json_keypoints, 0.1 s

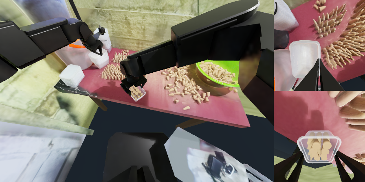R 471 35 40, -16 -13 -98, 61 -79 0, 77. L 700 255 113, 24 -17 -96, -59 -80 -1, 1. Base. Camera 218 26 465, 51 0 -86, 0 -100 0
{"right": {"points": [490.7, 50.2, 157.8, 441.9, 73.3, 40.2, 500.8, -3.4, 40.5]}, "left": {"points": [670.8, 275.7, 227.3, 693.4, 246.6, 112.6, 706.0, 263.7, 112.8]}, "base": [0.0, 0.0, 0.000]}

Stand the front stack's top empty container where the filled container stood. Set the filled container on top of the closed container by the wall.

{"right": {"points": [491.2, 49.7, 160.1, 442.6, 70.9, 42.8, 499.2, -3.6, 43.2]}, "left": {"points": [670.6, 275.8, 235.2, 693.6, 247.4, 120.5, 705.5, 263.5, 120.6]}}
